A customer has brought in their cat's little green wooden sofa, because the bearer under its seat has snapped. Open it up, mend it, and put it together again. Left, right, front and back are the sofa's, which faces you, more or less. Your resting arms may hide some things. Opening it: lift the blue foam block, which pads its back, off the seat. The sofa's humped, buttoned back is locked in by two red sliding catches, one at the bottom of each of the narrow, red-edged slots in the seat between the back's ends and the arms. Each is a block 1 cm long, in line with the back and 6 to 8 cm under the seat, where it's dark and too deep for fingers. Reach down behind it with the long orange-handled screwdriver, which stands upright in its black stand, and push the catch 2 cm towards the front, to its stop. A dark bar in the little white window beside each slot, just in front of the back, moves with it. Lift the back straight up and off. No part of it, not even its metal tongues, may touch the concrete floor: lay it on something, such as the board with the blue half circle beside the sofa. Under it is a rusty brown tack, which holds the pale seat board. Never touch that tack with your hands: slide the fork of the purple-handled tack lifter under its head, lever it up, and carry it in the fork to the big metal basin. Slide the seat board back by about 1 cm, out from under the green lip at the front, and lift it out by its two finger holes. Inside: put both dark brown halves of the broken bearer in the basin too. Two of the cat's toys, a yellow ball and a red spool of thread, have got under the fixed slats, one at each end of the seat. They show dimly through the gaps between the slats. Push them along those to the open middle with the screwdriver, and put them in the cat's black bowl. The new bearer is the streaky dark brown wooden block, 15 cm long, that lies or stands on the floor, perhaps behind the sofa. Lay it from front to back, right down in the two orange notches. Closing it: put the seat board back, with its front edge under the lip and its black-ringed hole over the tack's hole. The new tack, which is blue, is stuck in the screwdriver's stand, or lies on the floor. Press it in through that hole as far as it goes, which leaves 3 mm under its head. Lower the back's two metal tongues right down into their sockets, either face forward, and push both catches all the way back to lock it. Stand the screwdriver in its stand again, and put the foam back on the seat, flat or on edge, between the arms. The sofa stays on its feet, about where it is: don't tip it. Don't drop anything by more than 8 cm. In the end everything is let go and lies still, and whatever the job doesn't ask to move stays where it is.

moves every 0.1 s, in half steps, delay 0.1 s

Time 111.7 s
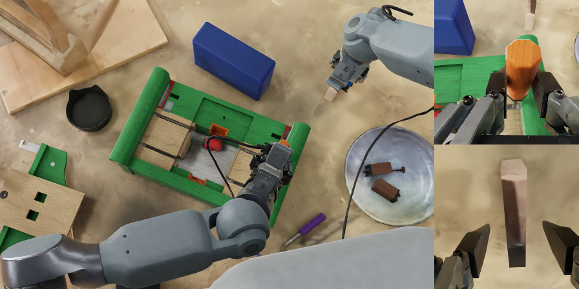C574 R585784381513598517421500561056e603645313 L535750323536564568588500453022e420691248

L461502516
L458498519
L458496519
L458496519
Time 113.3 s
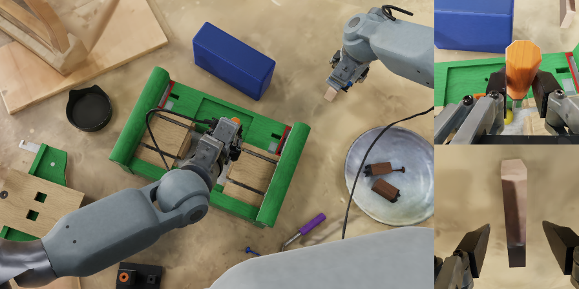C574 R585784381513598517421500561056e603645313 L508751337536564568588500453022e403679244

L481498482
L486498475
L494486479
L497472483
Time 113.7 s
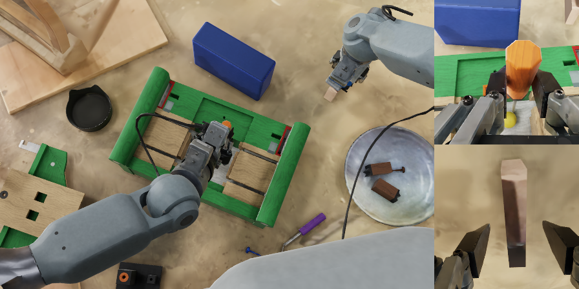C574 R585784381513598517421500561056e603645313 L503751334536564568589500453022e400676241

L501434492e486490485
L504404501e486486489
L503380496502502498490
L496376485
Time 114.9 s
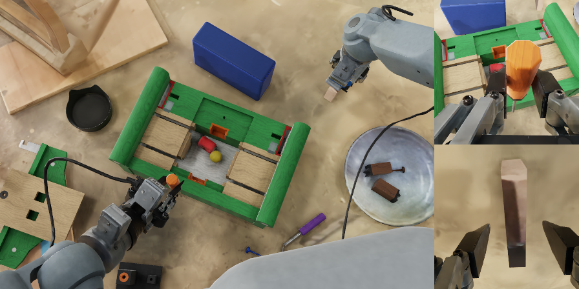C574 R585784381513598517421500561056e603645313 L474724295548563562578501438022e377626205

L416504378496514501490
L409508379496512501490
L407508378498512502490e526392502
L406510376496512501490e524410516
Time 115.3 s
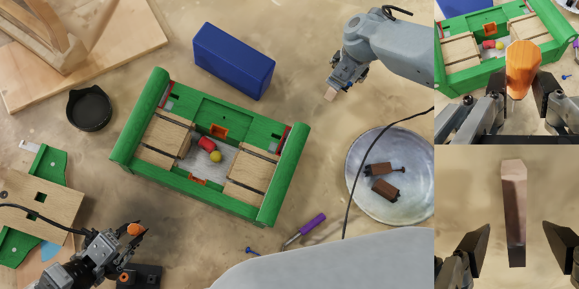C574 R585784381513598517421500561056e603645313 L458722271555562556571501430022e381600195

L421534395495512503490
L431556417497508504490
L463560455
L481560480
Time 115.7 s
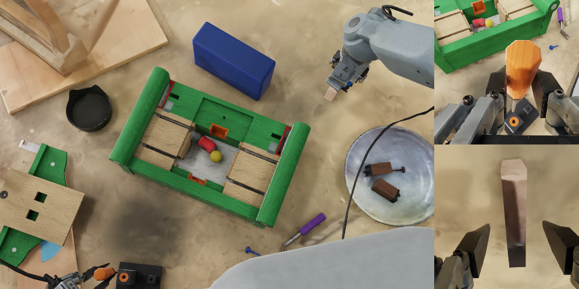C574 R585784381513598517421500561056e603645313 L443729252558563551566501425022e382593198

L499532496
L497512495
L498502498
hold
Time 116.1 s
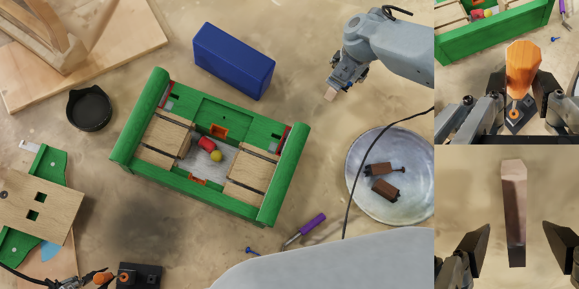C574 R585784381513598517421500561056e603645313 L442734251558563551566501425022e381599198

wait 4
L499510496
L497518495498500502490
L498520498
L500516500
L502514502
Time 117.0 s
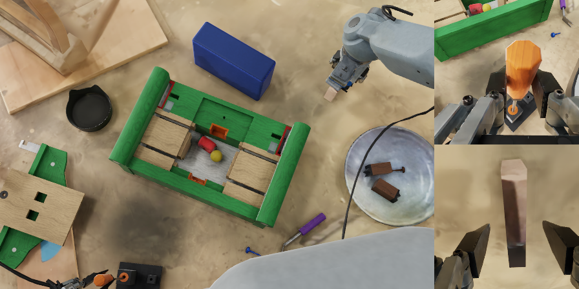C574 R585784381513598517421500561056e603645313 L442737250558564551566500425022e380601199

L500516502
L494516497
L491514494
L489514492
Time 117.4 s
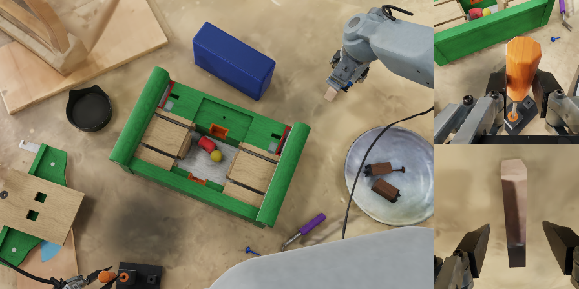C574 R585784381513598517421500561056e603645313 L444738252559563551566500425022e379603199

L489514492
L489514492
L489514492
L489514492
L489514492
L489514492
L489514492
L489514492
L489514492
L489514492
L489506492
L487498492
L489492492
L494484497
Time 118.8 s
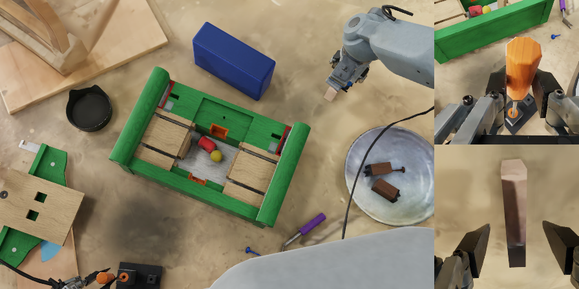C574 R585784381513598517421500561056e603645313 L442738251558564551566501425022e380602199

L504486501
L504494503
L504496503
L504496503
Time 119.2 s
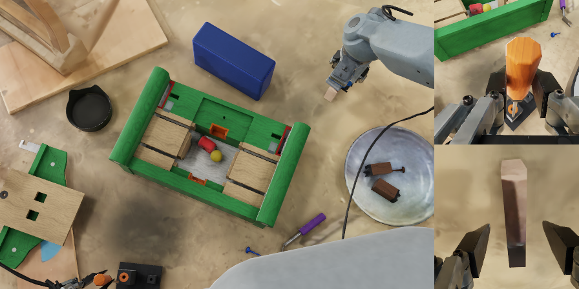C574 R585784381513598517421500561056e603645313 L442736250557565550566500425022e380600199

L504496503
L504496503
L502498502
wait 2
L500502502505500495490
L500504502510500490490
L497516495505500495490
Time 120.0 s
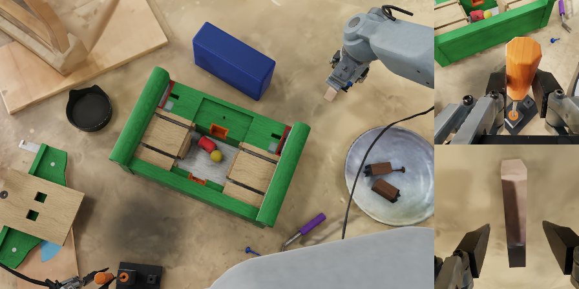C574 R585784381513598517421500561056e603645313 L443735251560561552566501425022e380601199

L495522495
L498518498
L498516498
L498512498
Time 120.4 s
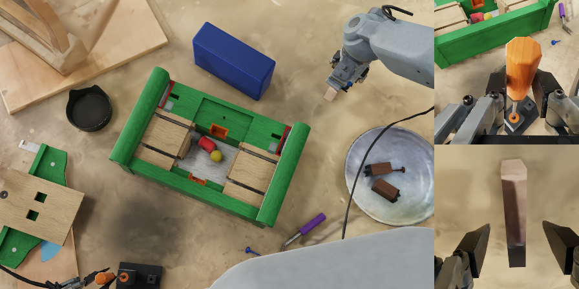C574 R585784381513598517421500561056e603645313 L443738251560559553566501425022e379605199

L498508498
L498506498
L498504498
L498504498
L498504498
hold
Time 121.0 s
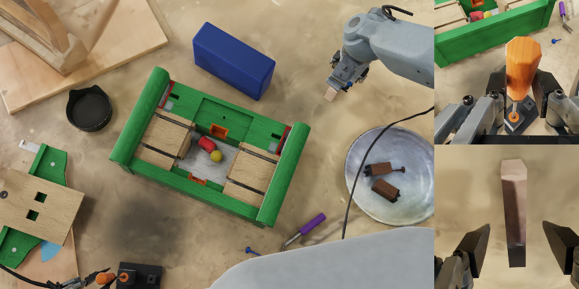C574 R585784381513598517421500561056e603645313 L442739251560559553566501425022e379606199

hold
L500518500
L500536500
L498546498
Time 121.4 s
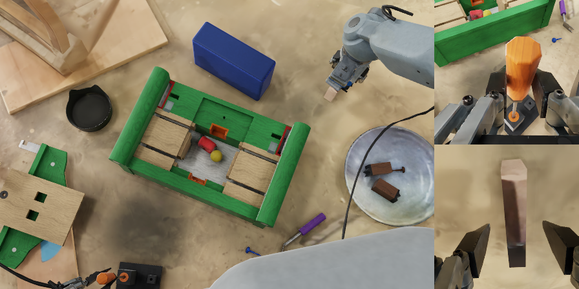C574 R585784381513598517421500561056e603645313 L443742251560559553566501425022e378609200

L496548497
L496546499
L498540500
L498532500
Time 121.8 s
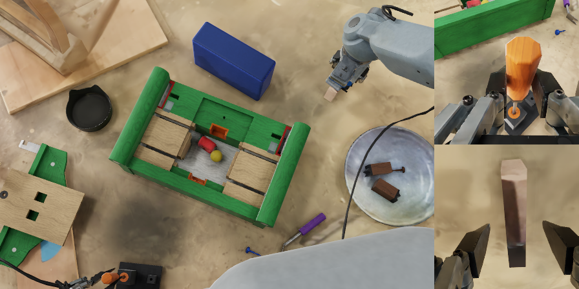C574 R585784381513598517421500561056e603645313 L443751251560559553566501425022e377617201

L498528498
L498516500
L498504500
hold
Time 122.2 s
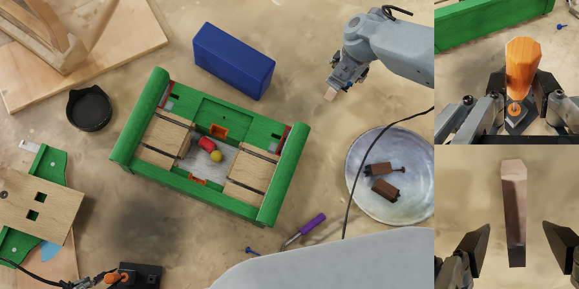C574 R585784381513598517421500561056e603645313 L443755251560560553566501425022e377622202

hold
L498500500500500500527
L498500500500500500527
L500500500500500500520
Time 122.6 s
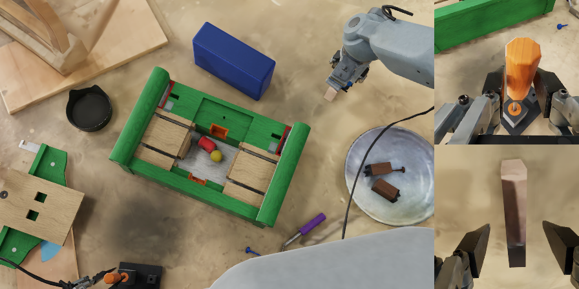C574 R585784381513598517421500561056e603645313 L442755251560560553566501425026e377622202

L500500500500500498505
hold
hold
hold
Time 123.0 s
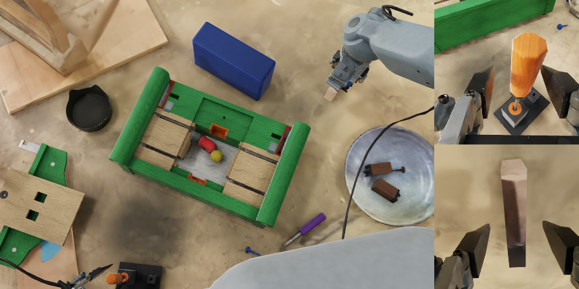C574 R585784381513598517421500561056e603645313 L442755251560559553566501425047e377622202

L499474496
L493450491
L494418501496494499500
L502398513492488497500
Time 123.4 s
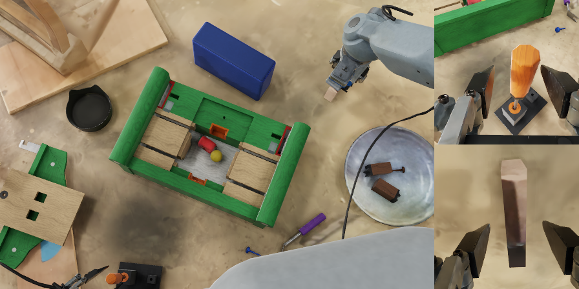C574 R585784381513598517421500561056e603645313 L441749250560560553566500425047e377616201

L537418565485468491500
L566452609475450490500
L594462628474446483500
L591470631476444484500
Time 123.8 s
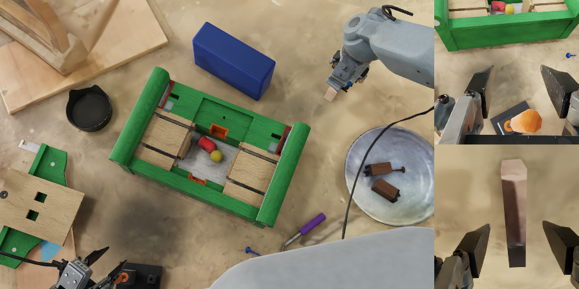C574 R585784381513598517421500561056e603645313 L446738264546567558585487449047e379606199

L591476631476444486500
L591478631476446486500
L589476633476448484500
L584476634478446486500
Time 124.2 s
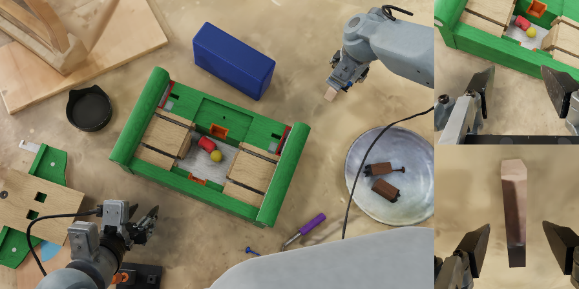C574 R585784381513598517421500561056e603645313 L461737288525578557596472496047e378630206

L578490637478446488500e567716615
L576506635478446488500e602702627
L558544624477446490500
L553570615479452490500
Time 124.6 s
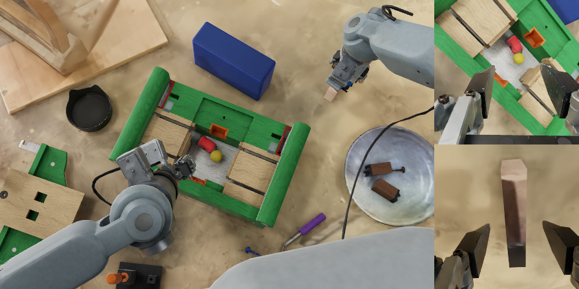C574 R585784381513598517421500561056e603645313 L478738313511587549586468539047e392670228

L533604591481460495500
L522622573485466495500
L512630551486474498500
L510628538488478500500
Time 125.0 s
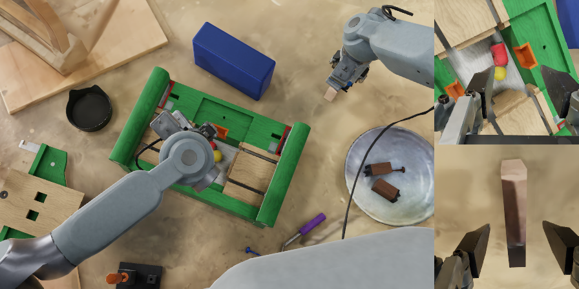C574 R585784381513598517421500561056e603645313 L487758331505592540571469563047e413687244

L504598525490484500500
L499568516492490501500
L494534509496494499500
L497510506e509508495
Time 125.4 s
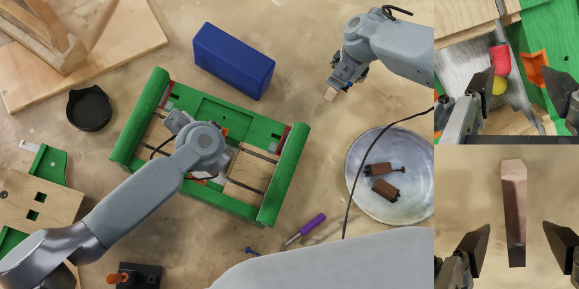C574 R585784381513598517421500561056e603645313 L489775335502594535565472571047e422692248

L497502504
hold
hold
hold
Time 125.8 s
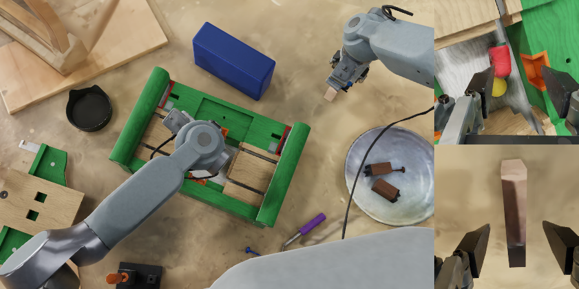C574 R585784381513598517421500561056e603645313 L489776336502594534564472572047e424693247

hold
L498518500502494502500
L500536500502490502500
L503554494498492500500
L499560496498492500500
L495560495
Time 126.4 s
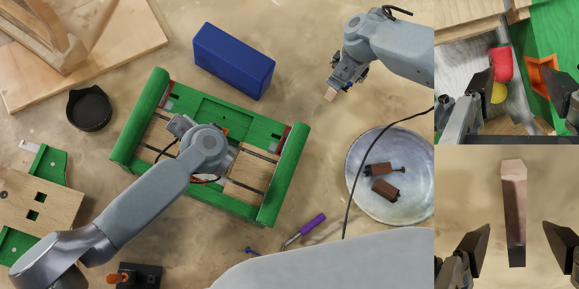C574 R585784381513598517421500561056e603645313 L490783337500594535560472575047e427695247

L493558495
L494548497
L494542497
L500500500
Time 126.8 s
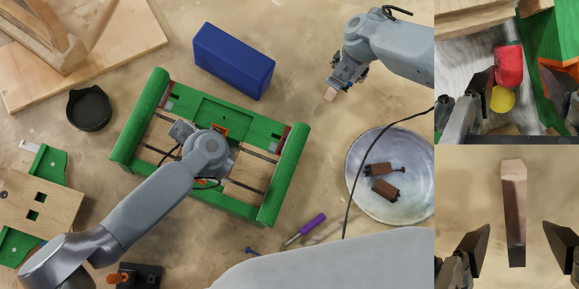C574 R585784381513598517421500561056e603645313 L490790337500593536559471575047e430696246

L500500500500500500500
L496504501
L496500497
L500496500
